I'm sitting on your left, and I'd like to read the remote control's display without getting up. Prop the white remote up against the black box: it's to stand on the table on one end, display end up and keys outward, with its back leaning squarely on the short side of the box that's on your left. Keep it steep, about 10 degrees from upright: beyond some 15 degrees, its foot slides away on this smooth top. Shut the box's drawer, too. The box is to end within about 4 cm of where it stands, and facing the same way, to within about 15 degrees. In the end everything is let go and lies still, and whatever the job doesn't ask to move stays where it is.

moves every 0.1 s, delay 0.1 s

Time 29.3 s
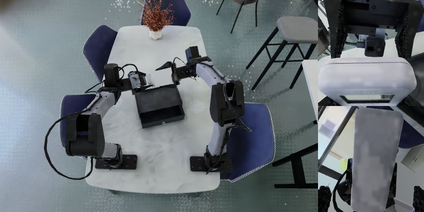C559 R498664387403524492521555419082 L489666386589525539523548415050

R497520473511495480505 L461496489491498510490
R496516475511496482500 L469498485491500509490
R498517476512496482505 L471501479489501509490
R502521479512497481500 L470506474486501509490
R503521483511498482500 L473506476487501507490
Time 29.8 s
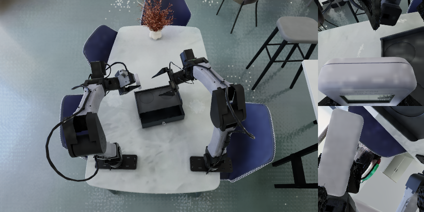C559 R495669377410542488537560429091 L472667385581542541525538411050

R504522481513497480500 L474508474486501507490
R505522479515496479500 L477511471485503506490
R508523477517495477500 L478516472485503505490
R510523477518495476500 L480519473485504503490
R514523480519495476500 L485522475486505502490
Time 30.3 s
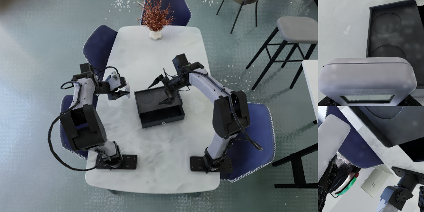C559 R492674366422561489556561444091 L460676378575557533526521406050

R517523482520495476500 L487521479488505501490
R520523484521494476500 L489521482490505500490
R521522486521494476500 L490522484490505500490
R524520489521494476500 L491522485490505499490
R525518491522494476500 L493522485490505499490
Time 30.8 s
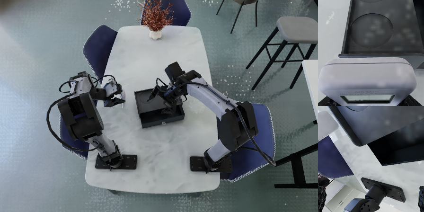C559 R494679356437577494573557462091 L454688375574563523524508403050

R528516493523494477500 L497511486493504498490
R529515494523494477500 L502501487496504497490
R531513497523494477500 L505494488498503497490
R532511499523494477500 L506492489497503496490
R532511501524494477500 L506492489497502496490
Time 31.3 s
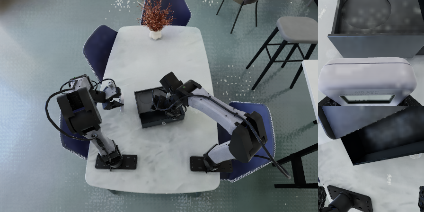C559 R500683348454589506587546485091 L451694374573566519522504402050

R532510502525494478500 L506492489497502496490
R530513504525494478500 L506492489497502496490
R527515506526495479500 L506492489497502495490
R520521509527495480500 L506492489497502495490
R513524512529495482500 L506492489497502495490
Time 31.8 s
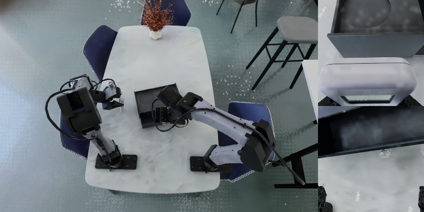C559 R507689342472594520596527507091 L451694374573566519522504402050

R508515518525499488500 L506492489497502495490
R503510522523500491500 L507492489497502495490
R500506524522502494500 L506492490497501495490
R499510520521501494500 L506492491497501496490
R500512517518501494500 L506492492497501496490
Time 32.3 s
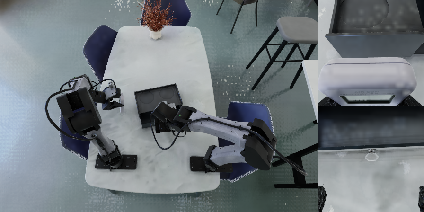C559 R508698340482591536597511520091 L451694373573566518521504402050

R501508518516502495500 L506492492497501496490
R501505519514503496500 L506492492497501496490
R501504518514503496500 L506492492497501496490
R501506516513503495500 L506492492497501496490
R502507514513502495500 L506493493497501496490
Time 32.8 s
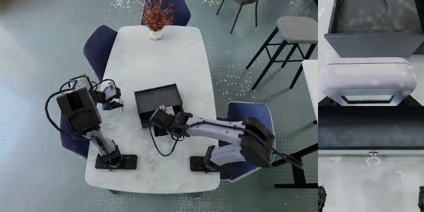C559 R507702340484589543597506524091 L451694372574565517520502402050

R502507514513503495500 L505493495499501497490
R503504515512503496500 L503494498
R503501516511504497500 L502494500
R504498516510505498500 L502494500
R505498515509504498500 L502494501
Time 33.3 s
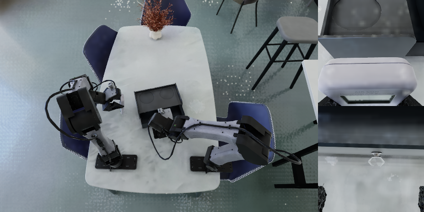C559 R506704341485588546597504525091 L452693371575565515519500402050

R506499514508504497500 L502495501
R506499514508504497500 L502494501
R506499514508504497500 L502494501
R506499514508504497500 L502495501
R506499514508504497500 L502495501
R506499514508504497500 L502494501
R506499514508504497500 L502494501
R505499512508504497500 L502495501
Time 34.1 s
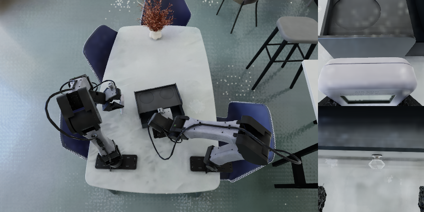C559 R506704341485587547597504525091 L452693371575565515519500402050

R505498509506503497500 L502495501
R504498507505502498500 L502494501
R503498506504502499500 L502495501
R503498505503502499500 L502495501
R503498504503502499500 L502495501
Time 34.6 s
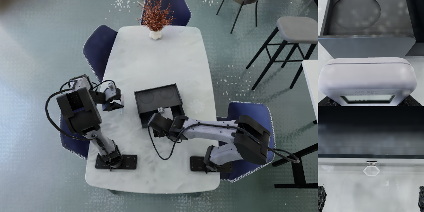C559 R507705343487585551597501524091 L452693371575565515519500402050

R503498504502502499500 L502495501
R503498504 L502494501
R503498504 L502495501
R502498503 L502495501
R502498503 L501495502
R502498503 L501495502
R502498503 L501495502
R502498503 L501495502
R502498502 L501495502
R502498503 L501496502
R502498503 L500496502
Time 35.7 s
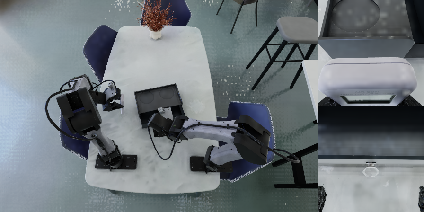C559 R507704343487585551597501523091 L452693371576564515520500402050

R502498503 L500497502
R501498502 L500497501
R502498502 L500498501
R501499502 L500498501
R501499502 L500498501
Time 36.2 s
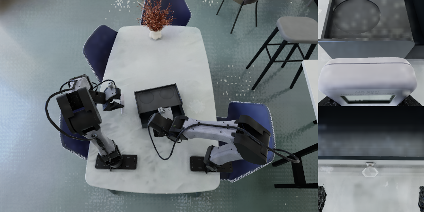C559 R507704343488585551597500523091 L453692371576564515520500402050

R501499502 L500498501
R501499502 L500498501
R501498502 L500498501
R501498501 L500498501
R501498501
R501498502
R501498502
R501499502
R500506508 L505500501
R498513514501500500500 L510501503
R497516520 L513502504
R495516522 L516504505
R490509525 L516507506
